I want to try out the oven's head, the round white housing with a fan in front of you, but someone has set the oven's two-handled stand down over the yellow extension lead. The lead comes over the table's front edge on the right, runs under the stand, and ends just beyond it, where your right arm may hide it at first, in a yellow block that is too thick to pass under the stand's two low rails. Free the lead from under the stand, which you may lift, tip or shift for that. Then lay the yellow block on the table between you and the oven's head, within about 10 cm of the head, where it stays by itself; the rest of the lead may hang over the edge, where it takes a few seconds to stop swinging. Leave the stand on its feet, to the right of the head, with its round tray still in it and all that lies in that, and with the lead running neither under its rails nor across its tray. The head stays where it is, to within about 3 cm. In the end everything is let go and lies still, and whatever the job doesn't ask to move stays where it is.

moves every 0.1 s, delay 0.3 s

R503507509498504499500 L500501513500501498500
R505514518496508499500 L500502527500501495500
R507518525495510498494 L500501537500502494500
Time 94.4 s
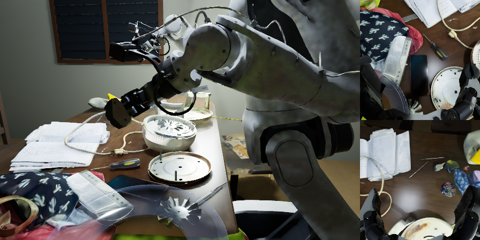C516 R442509527419559498499502600121e553521539 L468535380426556537542495591121e588523367

R508519527494510498494e516500514 L500500539501503495500
R508519528494511498500e517498517 L500500539501503495500
R510520528496511497493 L500500539500503494491
R510520526495510497494 L499499540501503494491e478505495
R510519527495510498500 L499499540501503495494e477503492
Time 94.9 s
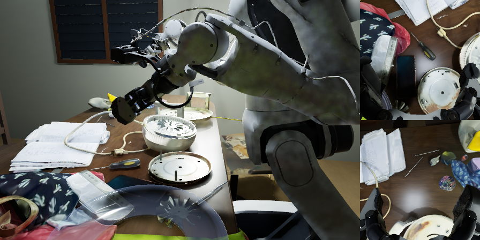C516 R445516536421561504513511599116e557523541 L468537394433563538543492590121e584525368

R511519527494511498493e515500509 L501502538499503494494
R512520527494511497494e515498511 L501502539500503494495
R512519528495510497500 L500500539501503495500
R513519527495510497493 L502501538501503494495e472501495
R514519527495511497493 L504501539500503494495e469499492
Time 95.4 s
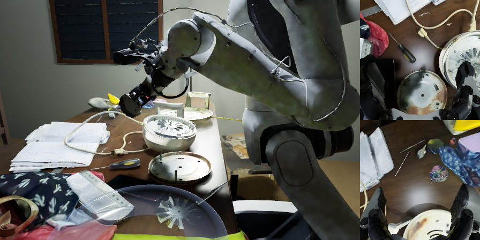C516 R450526548425565512531519593106e564523544 L468538412442571540544486589109e573528368

R513518526494511498500 L504502537499504494500
R514518525494511498493e512498508 L505501538500503494494
R515518525494511497494e512496510 L506501538500502495495e473499505
R516518527496510496500 L507501538501503495500e471497501
R516517526495510496494 L508502536500503495494
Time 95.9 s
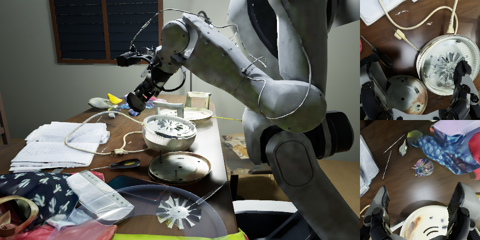C516 R456535560431570518549526583097e569524545 L470539431452577542546481587103e560529370

R517517525495510496494 L509502536500502495495
R517517525495510497500 L509501537500503495500e462490494
R518517524495511496493 L510502535499503495495e459487493
R518517524494511496494 L509502533498502496495
R518516524495510496500 L511502535499503496500
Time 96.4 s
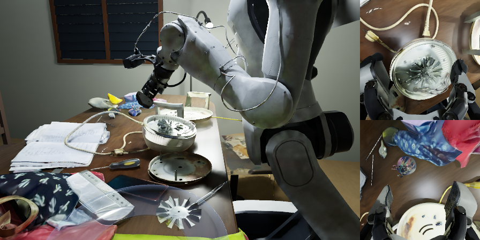C516 R464544573440576523565530570087e574524547 L475540452463581545546474585095e546527374

R519516525495511496493 L512502535500503495494
R520516524495511495494 L513502535500502495494e474490514
R520516523495510495500 L513502534500502495500e477491517
R519514523496510496493 L512501533499503496495
R518513521496509496493 L511501531500502496495
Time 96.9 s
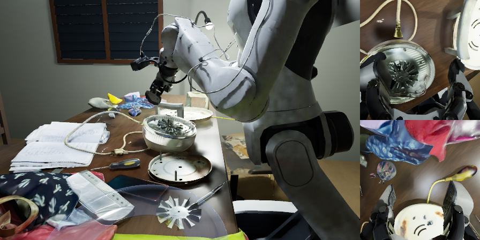C516 R472552583450582526578530555078e576524547 L480542467471584545546471584087e532523377

R516511517497508496500 L509501526500502496500
R513508514498507497500 L507502520500501497500e489493512
R509505510499504498500 L505501513
R508505509499503498494 L503501510499501499495
R508505508498504498494 L504501511500501498495
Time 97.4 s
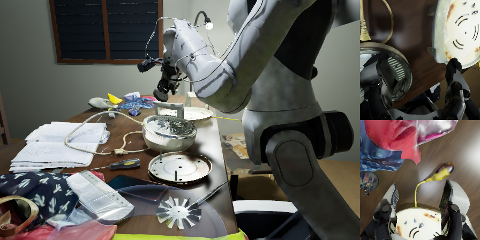C516 R481558592460587527587527541070e577523549 L486543482479586546546467582081e525521386

R507504507498504498500 L504500510
R505502507 L504500508e490493501
R504501506500502500500 L502500507e488492500
R504501506500502500500 L500501504499500500500
R504502505499502499500 L501501505
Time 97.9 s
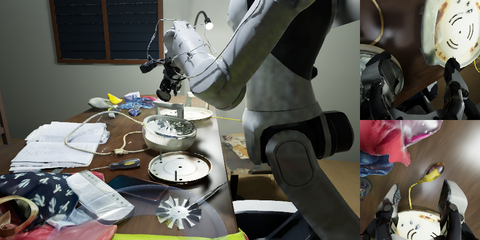C516 R484561595464589527590525536064e577522549 L488543488482586547546465582076e523519390

R504502505499503499500e496502497 L503500506500501499500
R503501505e496502496 L503500505
L502501503e493495499
L501500501e493495498
L498500499
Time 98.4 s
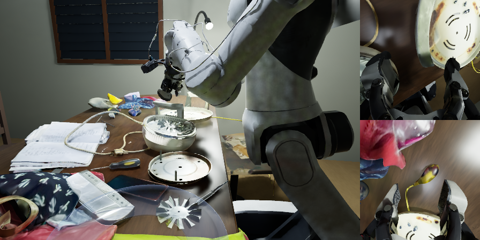C516 R486562598466590528591524533064e577522549 L489543490483587547546465582076e520517390

hold
hold
hold
hold
L496507505499500498500
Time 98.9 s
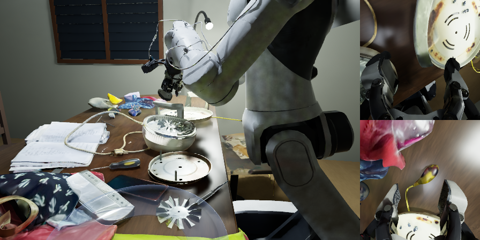C516 R486562598466590528592524532064e576523549 L489543491483587547546465582076e519516391

L492514510498501497500
L488519515498501497500
L486521517498501497500
L488522516499500497500
L489521515499500497500
L494520512e498496511
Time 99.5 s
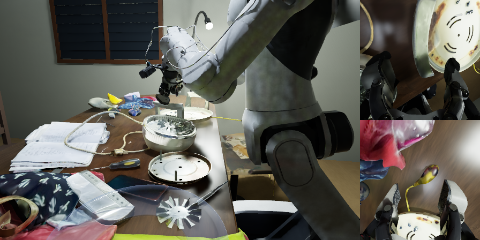C516 R486562598466590528592524532064e576523549 L486549495487589545547466582076e519516395

L496518510e498497507
L497514506
L499510505
L500505503500500500460
L501502501500500500460
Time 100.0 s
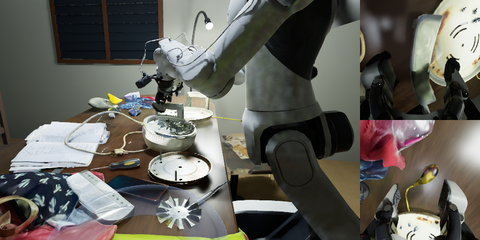C516 R486562598466590528592524532064e576523549 L482559502490589544546465582076e519514402

L501501500500500500460
L501501500500500500460
L501501500500500500468
L500501500500500500471
L500501500500500500471
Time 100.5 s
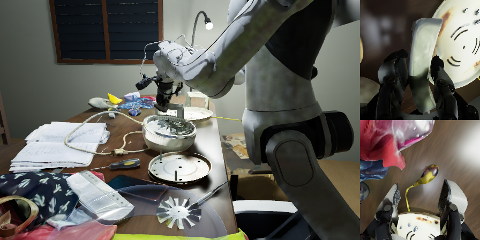C516 R486562598466590528592524532064e576523549 L482561503490589543546466582032e519514403

L500501500500500500471
L499502498502500499490
L498503496505500497490
L497505492508500495490
L496506491509500494490
L497505493506499496490
L497504494505499497490
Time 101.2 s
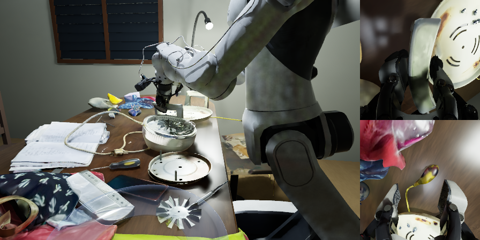C516 R486562598466590528592524532064e576523549 L481562502492587548545460580030e520516402

L498504495505500497490
L497504494505500496490
L497504495505500496490
L497504495503499498490
L497505494503499498490
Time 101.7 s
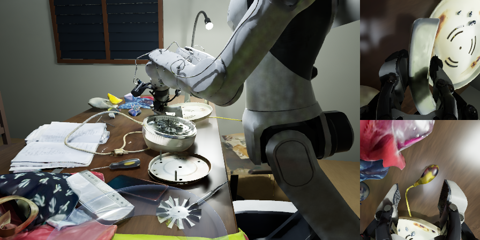C516 R486562598466590528592524532064e576523549 L480564500497582558542449575030e524519397

L496506493504499497490
L496506493502499498490
L496505495
L497505495
L497505495
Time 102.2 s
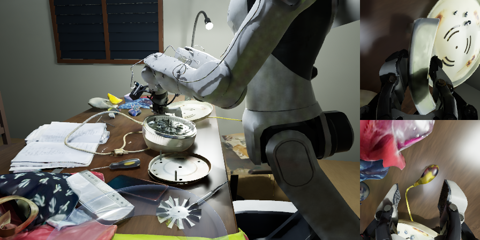C516 R486562598466590528592524532064e576523549 L480564499501576565541441570029e525520395

L497505495
L497505495
L497505495
L497505495
L497505495
L497505495
L497505495
L497505495
L497505495
L497505495
R501508499497502498500 L497505495
R501517497494505497500 L497505495
R501526495491507495500 L497505495
R500531492489507494500 L497505495
R500531494490507494500 L496505495
R500529494491507495500 L496505495
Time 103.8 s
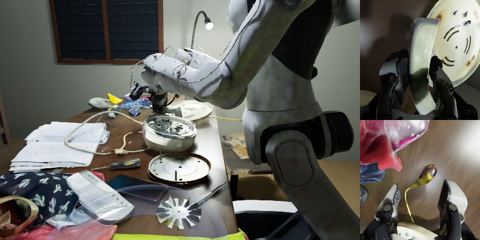C516 R487566598470592524594524526064e574523549 L480564499501576565541440569029e526521394

R499518496494504496500 L497505495
R499514497495503497500 L497505495
R499515498495504497500 L497505495
R500511497497502497500 L496505495
R499507497498501498500 L496505495
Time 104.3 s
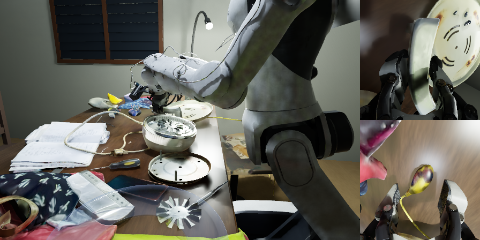C516 R487579597480597513598519511064e566522548 L480564499501576565541440569029e526521394

R499507498498501498500e490500494 L497505495
R500506498499501498460e492501494 L497505495
R499501498499501500460 L496505495
R501499499499500500460 L496505495
R501499499500500500466 L497505495
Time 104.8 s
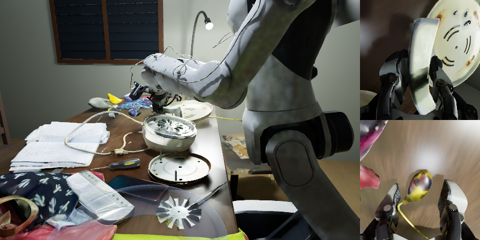C516 R487583596484598509599515507058e562521547 L480564499501576565541440569029e526521394

R501499499500500500467 L497505495
R501500500500500500467 L496505495
L496505495
R502495502500497500490 L497505495
R503491504501494499490 L497505495
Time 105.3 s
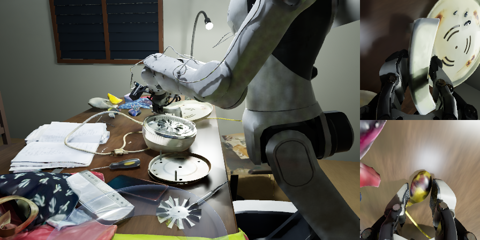C516 R487583596484598508599516507034e562521547 L480564499501576565541440569029e526521394

R503488506502492499490 L496505495
R503489504502491499490 L496505495
R502494502502494499490 L497505495
R501498501 L497505495
L496505495
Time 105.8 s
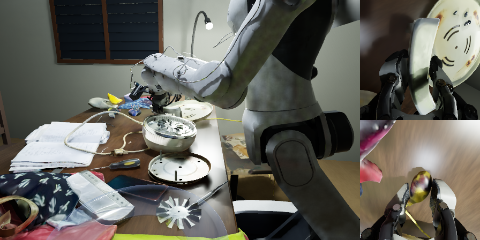C516 R488579598483598508597515516034e563520549 L480564499501576565541440569029e526521394

L496505495
L497505495
L497505495
L496505495
L496505495
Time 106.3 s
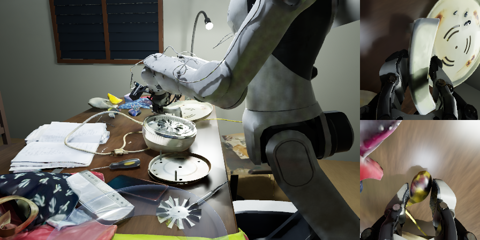C516 R488578598484598508597515518034e563519550 L480564499501576565541440569029e526521394

L496505495
L497505495
L497505495
L496505495
L496505495
R512501502500498502490 L496505495
R525502505501495504490 L496505495
R535503510501495504490 L497505495
R538502510501495504490 L496505495
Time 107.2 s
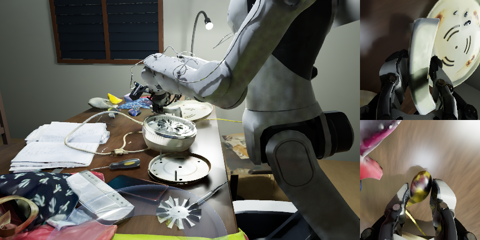C516 R489579597483598508597515521034e567520550 L480564499501576565541440569029e526521394

R536501510501495505490e542501503 L496505495
R537500509501495504490e544497504 L496505495
R540500509502494503490 L496505495
R538500508502494503490 L496505495
R537500503502495504490 L496505495
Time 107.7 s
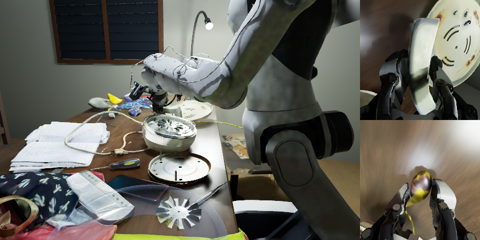C516 R504580600475597506592522532034e583522549 L480564499501576565541440569029e526521394

R538500499502494504490e545491495 L496505495
R537500498502494503490e545487497 L496505495
R538500496504493502490 L496505495
R536499490504493503490 L496505495
R534499487503494503490 L496505495
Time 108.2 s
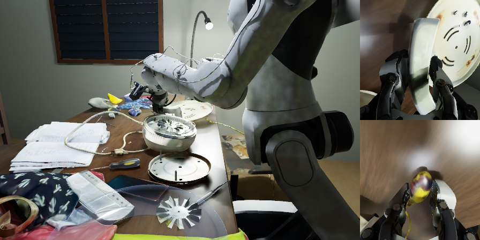C516 R521580600467594505585527545034e602521547 L480564499501576565541440569029e526521394

R532498485503494502490e537487483 L496505495
R531498482504494502490e537484482 L496505495
R531499482504494502490 L496505495
R529499480503494502490 L496505495
R527498478503494502490 L496505495
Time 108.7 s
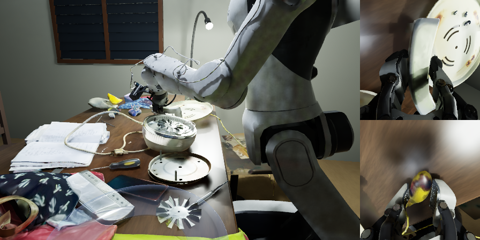C516 R538579591462592505575528560034e621516538 L480564499501576565541440569029e526521394

R526497478502494501490 L496505495
R525497477502494501490 L496505495
R524496476502494502490 L496505495
R523497476502495501490 L496505495
R522497476502494501490 L496505495
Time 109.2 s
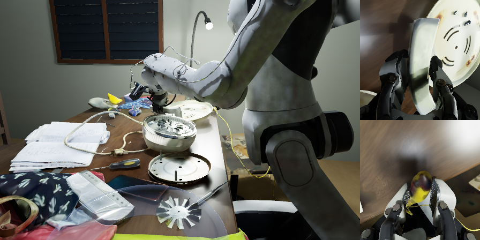C516 R551579578458591503565527571033e635509525 L480564499501576565541440569029e526521394

R520496473501493501490 L496505495
R520497474500494500490 L496505495
R517498471500493500490 L496505495
R515499467499492500490 L496505495
R512499467498493500490 L496505495
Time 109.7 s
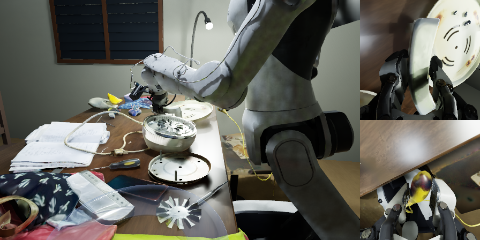C516 R560578565456590499555527579033e643502514 L480564499501576565541440569029e526521394

R508498467498492499490 L496505495
R504498464497491499490 L496505495
R502498465496491499490 L496505495
R499500465496490498490 L497504497497499501490
R494500465496490497490 L498503498494499502490
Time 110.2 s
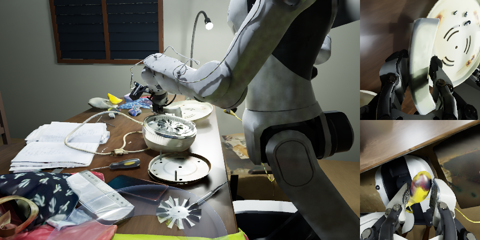C516 R565577549457590491543529586033e647494506 L480564499501576565541440569029e526520395

R491499466496490497490 L499502499493499503490
R488500467496490497490 L500501500492499504490
R484501467496490497490 L501500501491500504490
R483500468497491498490e493514512 L501499502492500504490
R482500468497491497490 L502500502493500504490
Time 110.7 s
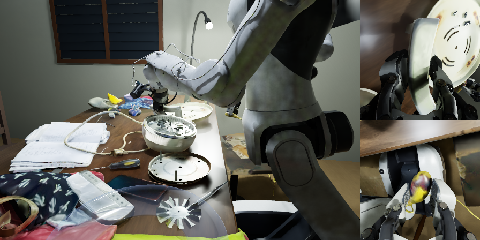C516 R564577531465591478529533590033e648493507 L480563500498580560541446573029e524520396

R482501467497491497490 L502501502494500503490
R481501469498491498490 L502501502494500503490
R481501468498491498490e486516530 L502502501495500502490
R480501467498491498490e482517536 L501503500496500501490
R482501469499490498490 L501503499496500501490
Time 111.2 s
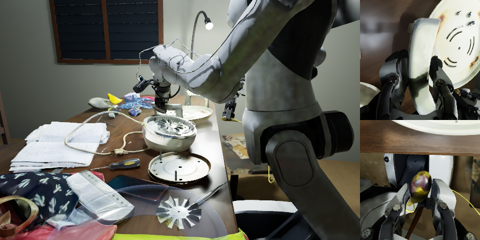C516 R557578515476592468516536592033e644500515 L481562502493586551544457578029e522517400

R482500469499491499490 L501504498497500501540
R481501468500492500490e473520525 L501504498498500500540
R482501468500492500490e471518529 L500502498499500499535
R483500469501491501490 L500495498500500500516
R482499468502491502490 L501488497
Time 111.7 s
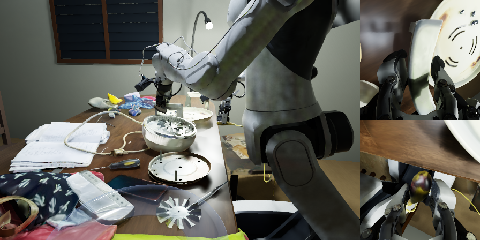C516 R549579499486592464503537593033e634510526 L481562502491588547545462580045e520516402

R482499468501492502490e466519514 L500486496e491495493
R481498468501492504490e464517515 L500481494e489493491
R480499470504491506490 L500476491
R481498469503492505490 L501474492
R480498468503493506490e466517498 L501470490499501501500
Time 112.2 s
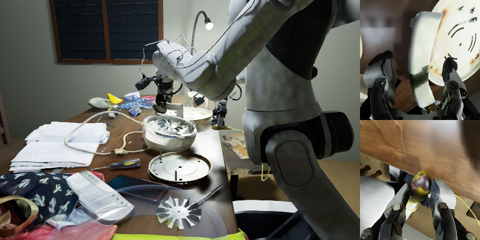C516 R541579483489593464489535593033e619519534 L482559500491588546545462581070e519515400

R477499469504493508490e465515500 L500465488
R482500476503493507490 L498470491
R484500480502495506490 L497474492500500502500
R485501484502497506490 L498476492e482482490
R487501485501497505490e481505501 L497478493499500502500e481480490
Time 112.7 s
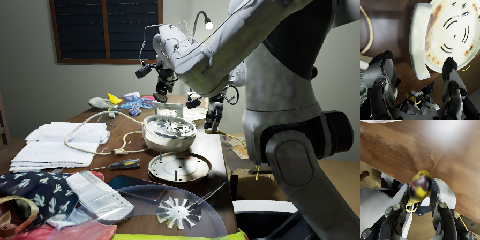C516 R531578468484594469473526593033e604527534 L484546495492589545545463581070e513511395

R490501488501497504490e481503505 L496483493498500503500
R490502492501498503490 L499487496
R492503493501499502490 L500490497
R493503494501499502490 L500492498e490487494
R494503494e489501504 L500493498e488485493
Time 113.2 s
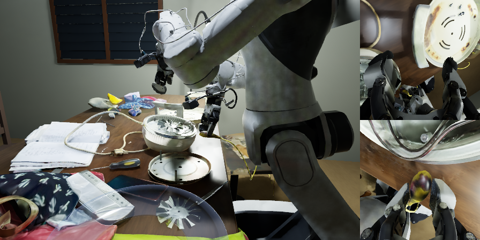C516 R526579461478593470465521591033e596530533 L483536491490589544546465582070e507504391

R494503495500499502490e488500506 L496494497
R495504498 L498495499
R497505498 L500497500
R498506498 L500498500
R498504499 Le494491497
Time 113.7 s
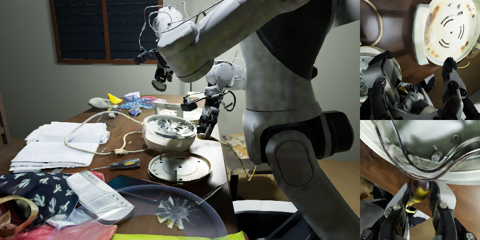C516 R523580458475592471462519591033e592531533 L483534490489589544546465582070e504500389

R498502500e494499504 Le494491497
R499502500e494499504 L497498499
R498501501
R498501501
R498501501
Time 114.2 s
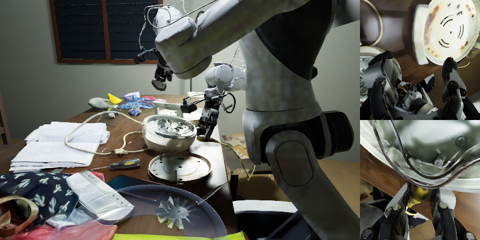C516 R523581457476592470462519591033e591531533 L483533490489589544546466582070e502499388

R498501501
R498501501
hold
hold
hold
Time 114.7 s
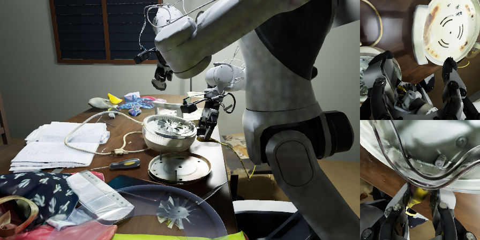C516 R523581457476592470462519591033e590531533 L483533490489589544546465582070e502498388

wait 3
R500500501500501500514
R500500501500501500510
R501500500500500500508
R502499499
R502499499
R502499499
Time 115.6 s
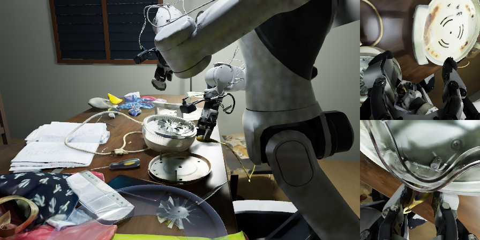C516 R522582458475592471463518591042e590531533 L483533490489589544546465582070e502498388

R501498499500500499528
R501498499500500499528
R499496499499500500538
R499495499499500500524e493498507
R499494501500500501513e490498509
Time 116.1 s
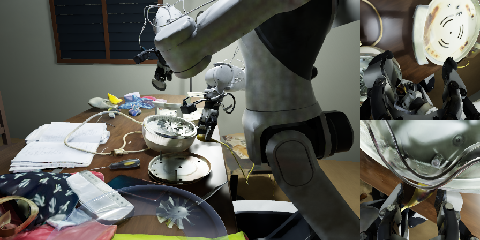C516 R523582458476593472463518591059e590531534 L483533490489589544546465582070e502498388

R499492500
R501486499
R501481500
R501475500500496500500e480496511
R501472501499493499500e474493516
